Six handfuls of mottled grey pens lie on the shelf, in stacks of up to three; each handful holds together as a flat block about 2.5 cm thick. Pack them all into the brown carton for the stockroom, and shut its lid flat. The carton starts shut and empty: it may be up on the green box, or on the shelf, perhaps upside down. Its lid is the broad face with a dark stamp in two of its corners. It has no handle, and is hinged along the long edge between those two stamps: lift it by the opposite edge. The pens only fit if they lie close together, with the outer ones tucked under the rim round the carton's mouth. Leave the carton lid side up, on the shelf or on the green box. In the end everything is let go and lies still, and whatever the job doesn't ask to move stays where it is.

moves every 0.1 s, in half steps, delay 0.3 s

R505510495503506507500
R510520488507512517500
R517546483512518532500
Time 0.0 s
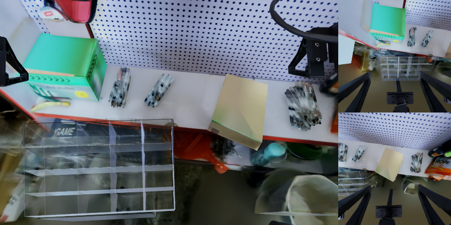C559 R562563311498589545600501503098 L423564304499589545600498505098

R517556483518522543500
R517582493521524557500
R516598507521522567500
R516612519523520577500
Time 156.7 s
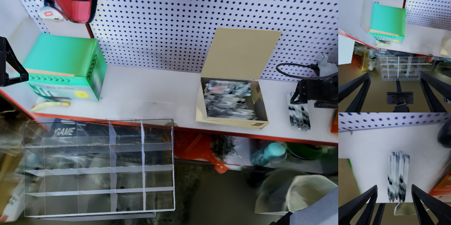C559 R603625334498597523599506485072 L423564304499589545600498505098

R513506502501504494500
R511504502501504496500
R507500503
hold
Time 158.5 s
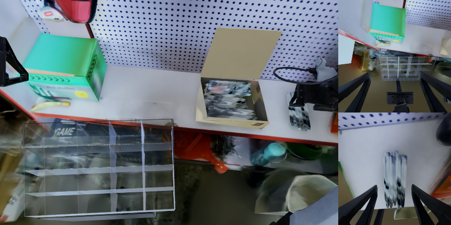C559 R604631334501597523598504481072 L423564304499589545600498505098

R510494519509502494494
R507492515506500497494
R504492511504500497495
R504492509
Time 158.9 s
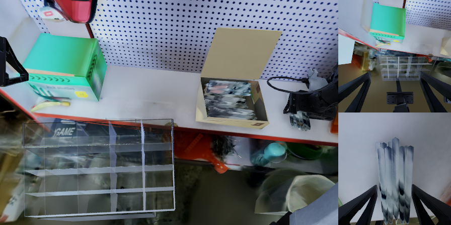C559 R604638333502597523597503478070 L423564304499589545600498505098

R504492509
R503494507
R503494507504500497494
R503494507504500499494
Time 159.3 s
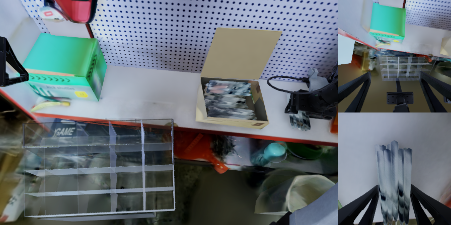C559 R604638333502597523597503477066 L423564304499589545600498505098

R503494506502500500488
R501494504502500500488
R500494502500500500488
R500496502500500500488
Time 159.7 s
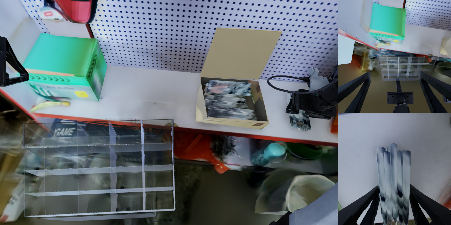C559 R605638334503597524597503477058 L423564304499589545600498505098

R500496502500500500488
R500496502500500500494
R500498500500500500494
R500498500500500500494
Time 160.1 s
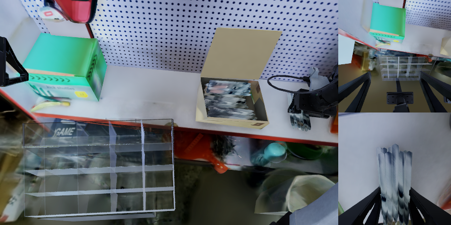C559 R605637334503597524597502477049 L423564304499589545600498505098

R500500498500500500504
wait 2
R500472500
R500442500
R500392500
R500350500
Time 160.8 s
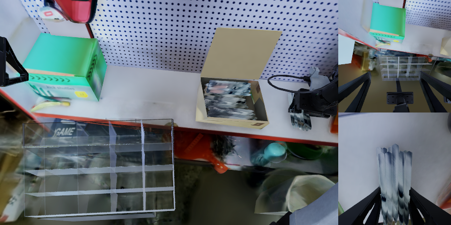C559 R605637334503597524597502477049 L423564304499589545600498505098

R474338491504480497500
R445350478502460498500
R407408458498432500500
R375460452494410503500
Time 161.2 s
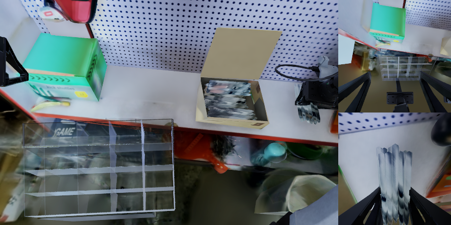C559 R606620337504597525597502478049 L423564304499589545600498505098

R360492457495396505500
R359504463497390505500
R366502478501390504500
R370498488505390503500
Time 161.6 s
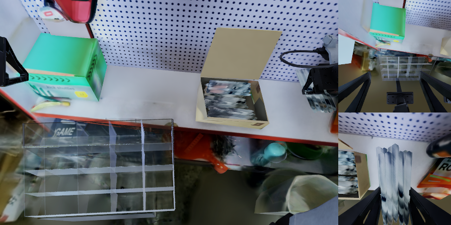C559 R596609332499597525600499505049 L423564304499589545600498505098

R370498500505388503500
R371500506505388503500
R376504513503390506500
R382508524501394506500
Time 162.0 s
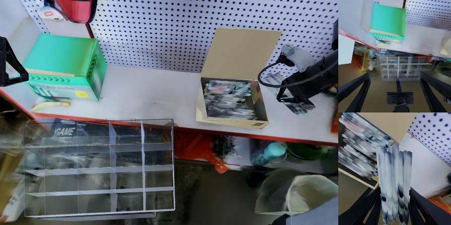C559 R577610331487597520584500554049 L423564304499589545600498505098

R397514525499404506500
R408518517497414507500
R428512505495434507500
R445508498495448507500
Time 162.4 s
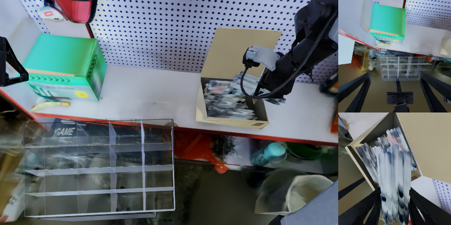C559 R559610336480597513545497589049 L423564304499589545600498505098

R463504489495466507500
R477504484493478507500
R482504481493486507500
R483504485493490507500
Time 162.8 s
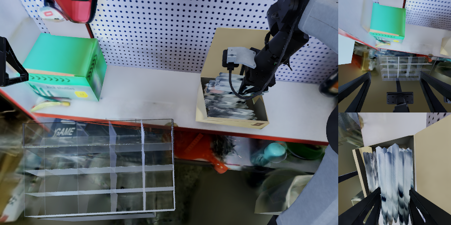C559 R549612340478597508516496599049 L423564304499589545600498505098

R483506485493492507500
R483506485493494507500
R485504486493494507500
R488504490495496505500
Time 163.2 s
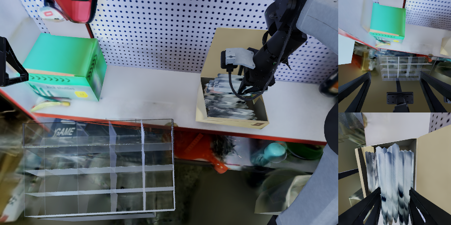C559 R548612340478597506511496599049 L423564304499589545600498505098

R493504493
R497502496
R500500500
hold
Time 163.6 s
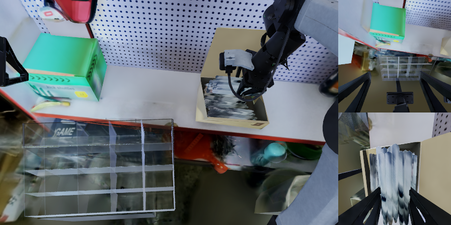C559 R547612338475597503509499600049 L423564304499589545600498505098

hold
R498520498500504500500
R493538497500506500500
R493552497500506500500
R494552503502506500500
R498544513506506499500
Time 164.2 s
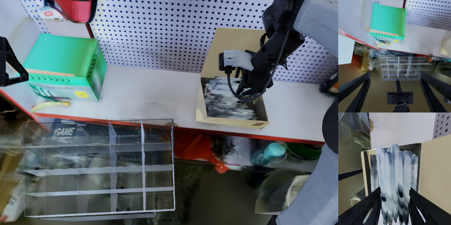C559 R546614337474597502508500600049 L423564304499589545600498505098

R501542514506506499500
R501540514504506499500
R500538510504506499500
R500526510502506500500
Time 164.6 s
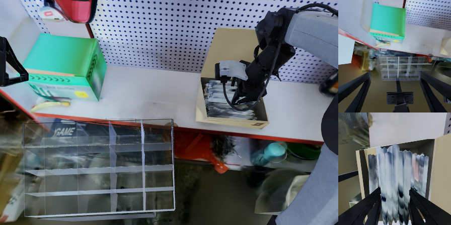C559 R545620336474597501509501600049 L423564304499589545600498505098

R501516506
R501510508
R501508506
R501506506
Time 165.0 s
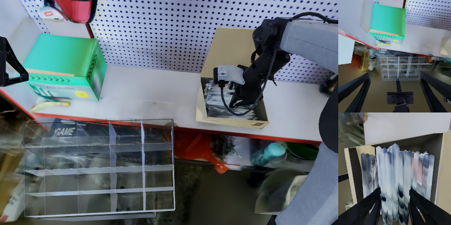C559 R545625337474597502509501600049 L423564304499589545600498505098

R501506504
R500506502
R500506500
R500506498
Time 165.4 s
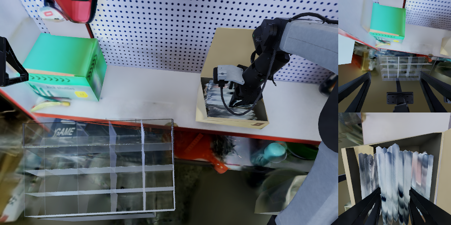C559 R545625338474597503510500600049 L423564304499589545600498505098

hold
hold
hold
hold
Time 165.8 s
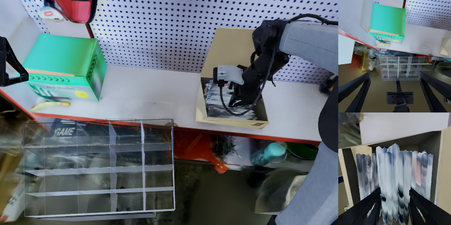C559 R545626338474597503511500599049 L423564304499589545600498505098

R500500500500498500514
R500500500500498500509
R500500500500498500505
hold
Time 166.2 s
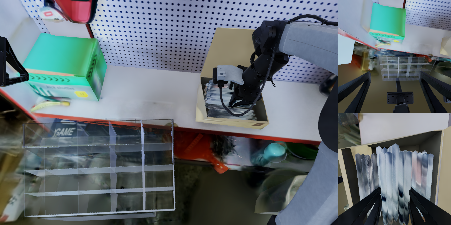C559 R545626338474597503512500599051 L423564304499589545600498505098

hold
hold
hold
R502480502
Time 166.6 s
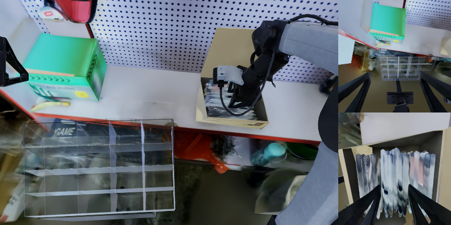C559 R545626338474597503512500599058 L423564304499589545600498505098

R502460500
R502440500
R502424498
R500428492
R501434484
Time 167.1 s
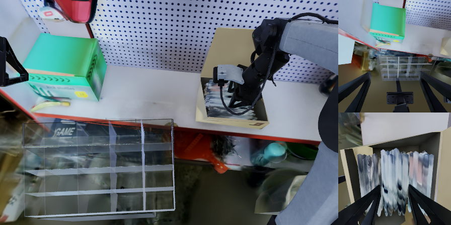C559 R545624338474597503511500599058 L423564304499589545600498505098

R501450482
R501458484
R502464487
R500466490
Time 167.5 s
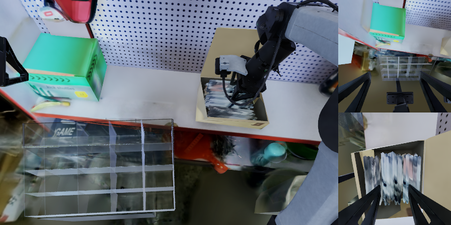C559 R545617339474597503511500599058 L423564304499589545600498505098

R501466494
R501466494
R501470496
R502480498
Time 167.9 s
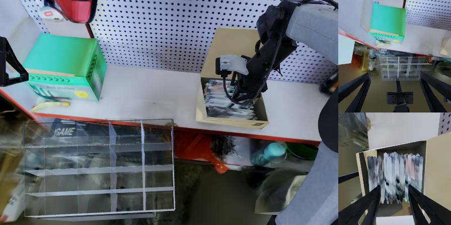C559 R545617338474597501511502599058 L423564304499589545600498505098

R502492498
hold
R502504500
R502504500
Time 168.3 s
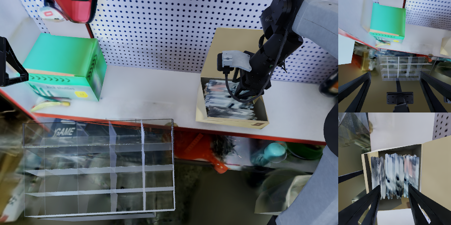C559 R545612338474596504511499599058 L423564304499589545600498505098

R502504502
R502504502
R502504502
R500504502
R500504502
R500504502
R500504502
R502480502517500493494
R504454501532500488494
R509408506557502479488
R512366520578502473488
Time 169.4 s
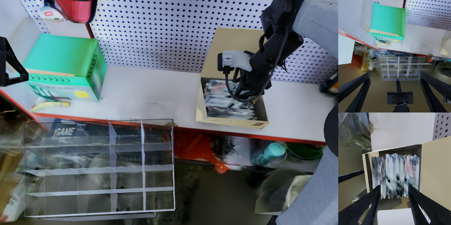C559 R545612337474596504511499599057 L423564304499589545600498505098

R512348544580504473491
R514354564571508477500
R517386578557510481488
R516408583552512482494
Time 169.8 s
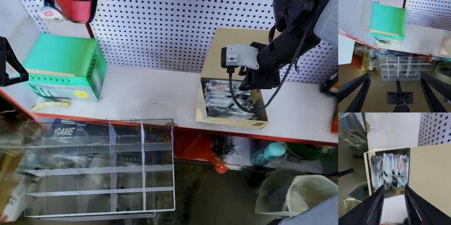C559 R546594336483593533508468594041 L423564304499589545600498505098

R514428583550514485488
R512434585550512486488
R512452597547512491488
R514474607542510494488
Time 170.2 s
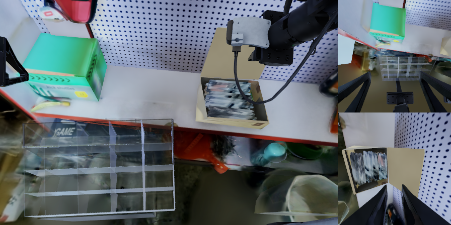C559 R547582344490585552506448585031 L423564304499589545600498505098

R513500614534508496490
R512516616528508497492
R513508601526506497494
R512490587528506499495
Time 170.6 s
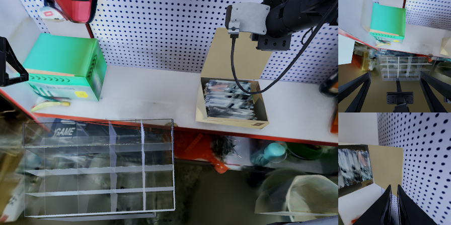C559 R548578356495575566505434575012 L423564304499589545600498505098

R510474563526506497500
R507468546522504498500
R507470537520504498500
R509470537520504498504
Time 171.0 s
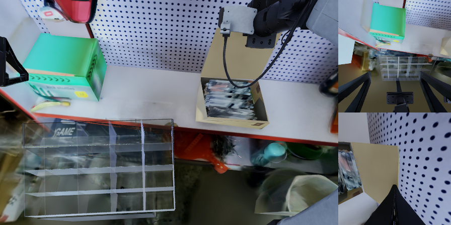C559 R548584367496572569505431572000 L423564304499589545600498505098

R507470537520504498500
R507470537520504498500
R507470537520504498500
R505470536520504498500
R504470530518502499500
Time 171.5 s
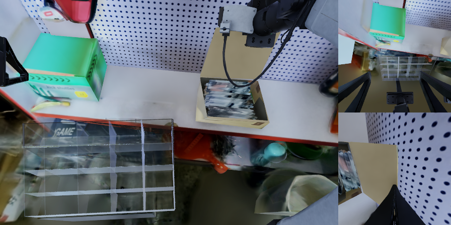C559 R548584367496572569505431572000 L423564304499589545600498505098

R502470524516502499500
R502486512508502500500
R501510494
R499522486490500502500
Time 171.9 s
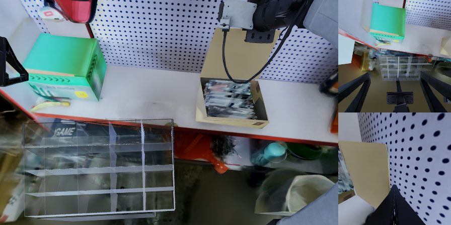C559 R549581372497566575505425566000 L423564304499589545600498505098

R499524484490500502500
R499524484490500502500
R499522484490500502500
R499520486490500502500
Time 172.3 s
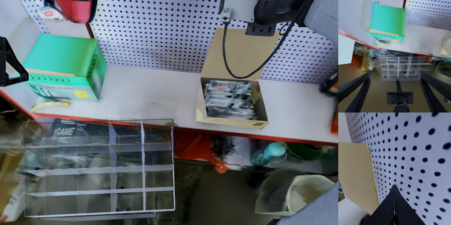C559 R549577374497562578505422562000 L423564304499589545600498505098

R500512490494500501500
R501506494
R502502498
hold
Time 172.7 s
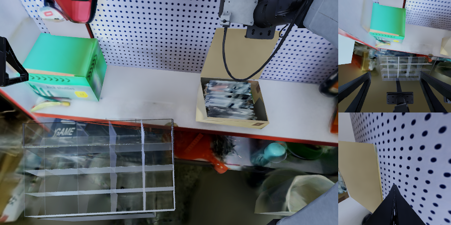C559 R549580373497565576505424565000 L423564304499589545600498505098

R500494500
R500494500
R500494500
R500494500
